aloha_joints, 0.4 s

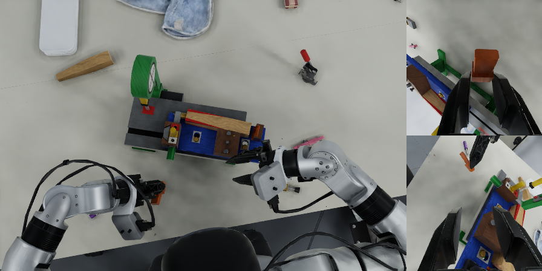R joints -8 -73 -1 -32 27 -5 56, 206 -83 134, 17 84 -51, 85 13 51, 33. L joints -50 72 -38 -14 34 -57 -38, 218 77 63, 10 -59 -80, 18 80 -57, 21. Camera 81 8 926, 25 -5 -97, -21 -98 0
[-0.876, 1.252, -0.659, -0.245, 0.587, -0.997, -0.670, 0.26, -0.138, -1.268, -0.020, -0.556, 0.473, -0.090, 0.971, 0.41]

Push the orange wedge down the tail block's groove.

[-0.721, 1.217, -0.683, -0.170, 0.257, -0.803, -0.564, 0.00, -0.270, -1.160, 0.218, -0.559, 0.277, -0.141, 0.947, 0.40]
